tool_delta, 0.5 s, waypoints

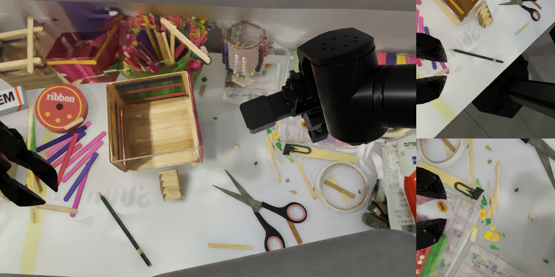R 199 857 276, 12 99 4, -33 0 94, 31. L -273 765 124, 37 87 -34, -69 0 -73, 21. Camera 897, 0 96 28, 100 0 0

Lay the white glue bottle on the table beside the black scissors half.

R576467447502502528469 L500500500500500500501
